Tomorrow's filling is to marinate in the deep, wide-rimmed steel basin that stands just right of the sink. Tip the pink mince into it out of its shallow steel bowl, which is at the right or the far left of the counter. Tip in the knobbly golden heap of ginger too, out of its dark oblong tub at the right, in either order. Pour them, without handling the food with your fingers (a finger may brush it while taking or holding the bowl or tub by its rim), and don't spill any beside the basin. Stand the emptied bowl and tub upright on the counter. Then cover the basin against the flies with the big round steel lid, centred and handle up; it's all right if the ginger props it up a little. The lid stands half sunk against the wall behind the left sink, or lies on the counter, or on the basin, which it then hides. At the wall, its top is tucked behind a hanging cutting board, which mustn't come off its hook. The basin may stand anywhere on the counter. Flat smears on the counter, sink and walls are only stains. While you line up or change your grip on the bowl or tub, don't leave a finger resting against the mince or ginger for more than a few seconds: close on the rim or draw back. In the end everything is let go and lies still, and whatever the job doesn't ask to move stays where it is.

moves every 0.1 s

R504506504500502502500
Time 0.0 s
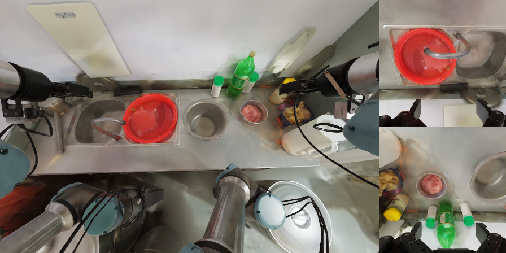C566 R586586323500587550400502497088 L404589319498588548400500497087

R516525515499507507500
R531553528498514515500
R547587540497523523500
R558620546495531532500
R547602536496526527500
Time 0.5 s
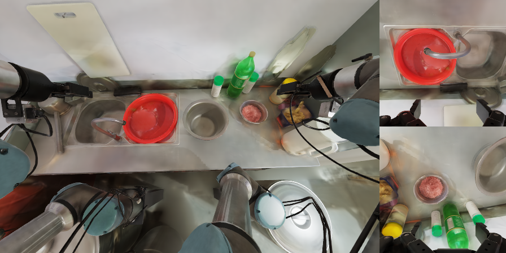C566 R596604332493587548402485513088 L404589319498588548400500497087

R546622531495531531500
R540636521494535535500
R529611514495529528500
R522622506494533532500
R512622498493534533500
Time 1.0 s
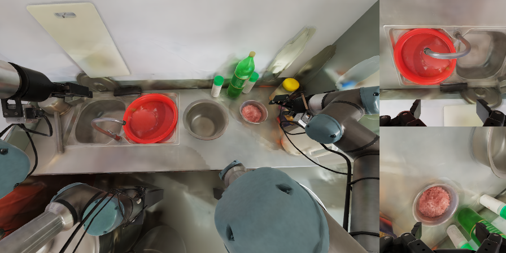C566 R607640339481586547421458545088 L404589319498588548400500497087

R504622491492535534500
R496609487493533532500
R493584487494526525500
R493555490496517517500
R495532494498510510500
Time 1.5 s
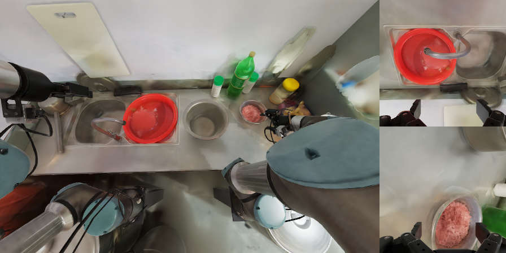C566 R607669336471582549453443567088 L404589319498588548400500497087

R497516497499505506500
R498508499499503503500
R499503500
hold
hold
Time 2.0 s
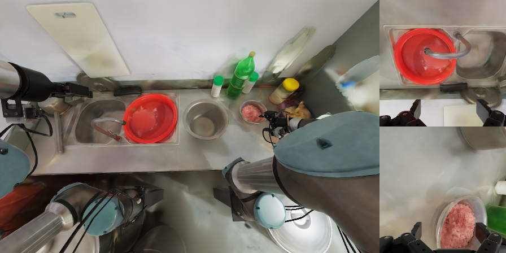C566 R607672336470582549458442570088 L404589319498588548400500497087

hold
hold
R505502500500507500460
R510505500500514500460
R515507499500521500460
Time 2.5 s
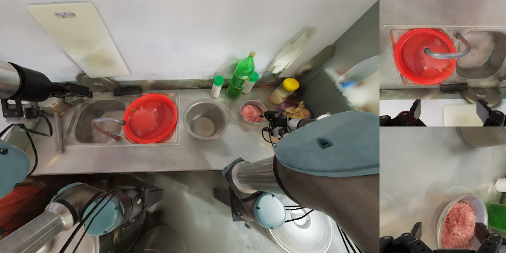C566 R608673336472582551461442572081 L404589319498588548400500497087

R518508499500526500490
R514511502501521500460
R508514506501515500474
R503517509501509499485
R501514508500505499485
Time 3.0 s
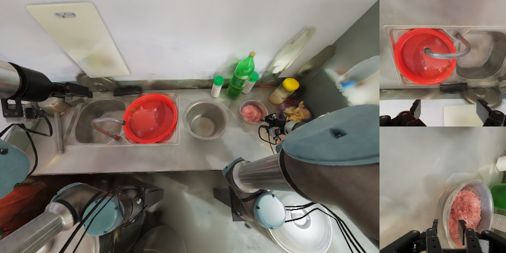C566 R611677337482581555476442578034 L404589319498588548400500497087

R498515509
R498515510
R497517511
R497518513
R497517512
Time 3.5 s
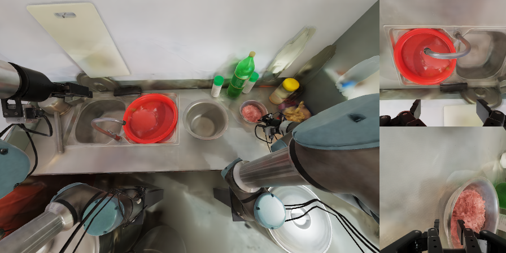C566 R610682340484582555477442578032 L404589319498588548400500497087

R498514511
R499511508
R499508506
R500504504500500500468
R501502503500500500468
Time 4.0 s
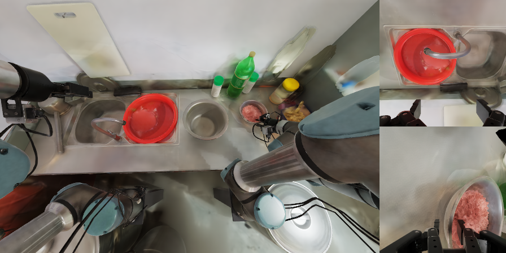C566 R609685342484582555477442578032 L404589319498588548400500497087

R501501502500500500468
hold
R501500501500500500482
R501500500500499500490
R500495500500499500490
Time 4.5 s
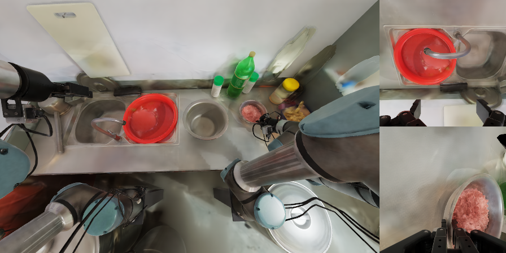C566 R610685343483582555477442578010 L404589319498588548400500497087

R500490500500500500490
R494474499
R490459498
R484447498
R480440497
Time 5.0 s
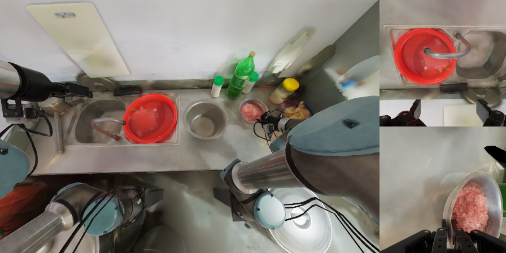C566 R607677342483582555477442579010 L404589319498588548400500497087

R478437497
R477435497
R479439497
R480444497
R484456498
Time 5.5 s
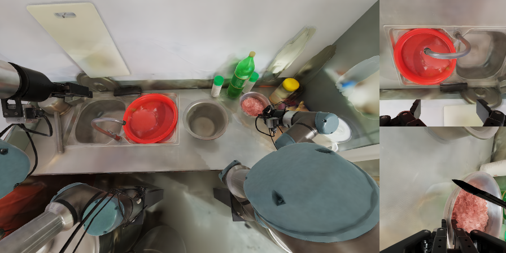C566 R601660341483582555477442579010 L404589319498588548400500497087

R488466498
R492478499
R496486500
R498491500
R499495500
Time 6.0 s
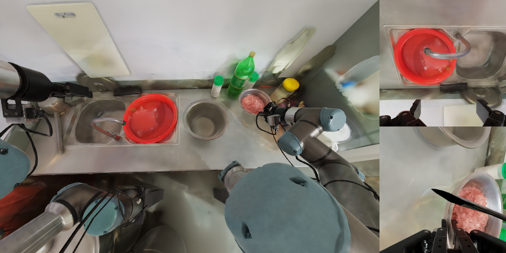C566 R598653341483582555477442579010 L404589319498588548400500497087

R500496500
R500497501
R500497501
R501498501
hold
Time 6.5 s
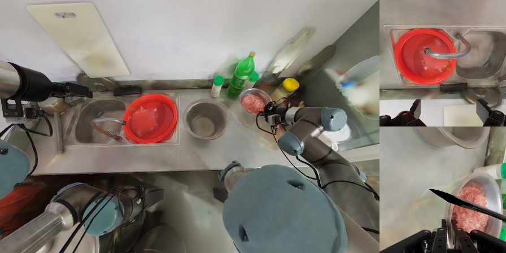C566 R598652341484582555477442578010 L404589319498588548400500497087

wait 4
R493498501500497500490
R474490506498490499490
R446478510495481498490
R413464511493470496490
R384450505491460494490
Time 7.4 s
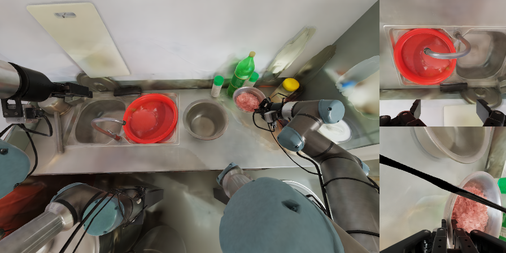C566 R587648343477583550465445576010 L404589319498588548400500497087

R402457501492467495490
R388450489492462494490
R381444475492460493490
R405455476494468494490
R403452466494467493490
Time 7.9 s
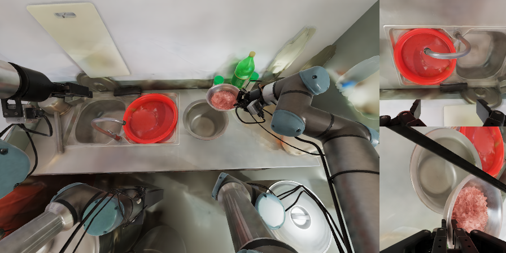C566 R554633340466589532435454560010 L404589319498588548400500497087

R413455461495469493490
R428462464495474494490
R449473472497481496490
R470483481498489497490
R484491489499494499490
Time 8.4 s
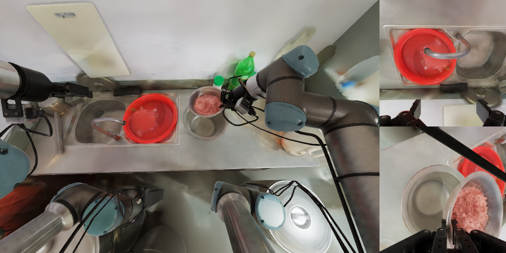C566 R535623331465591520420460545010 L404589319498588548400500497087

R493496494
R497498497
R499499499
hold
hold
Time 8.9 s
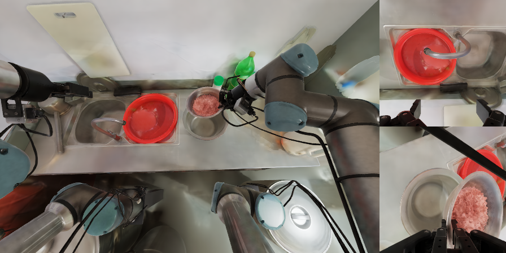C566 R534622330465592519419460543010 L404589319498588548400500497087

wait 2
R501501500496500492490
R501501499492500485490
R502501499488500479490
R502501499486500474490
R503501499485500472490
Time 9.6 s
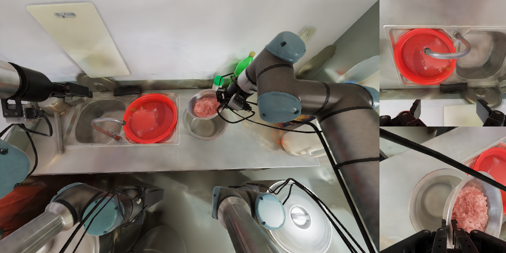C566 R534622330479597511414477546010 L404589319498588548400500497087

R503501499485500471490
R503500499484500470490
R503500500484500470490
R503500500484500470490
R503500500484500470490
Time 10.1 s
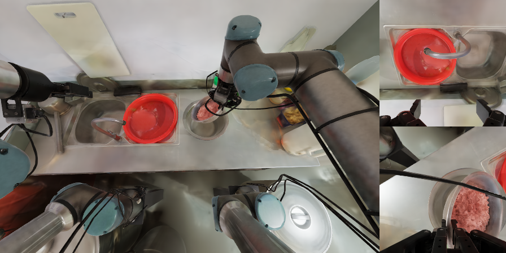C566 R535622329510599494412511547010 L404589319498588548400500497087

R503499500484500470490
R503499499484500470490
R503499499484500470490
R503499499484500470490
R502499500484500470490
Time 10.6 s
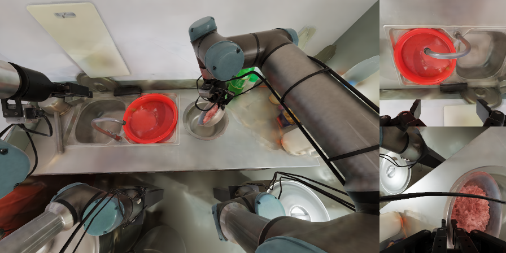C566 R535622329539589478421545542010 L404589319498588548400500497087

R502498500484500469490
R501498501485499471490
R499498502486499473490
R499499502488499477490
R498499502489499479490
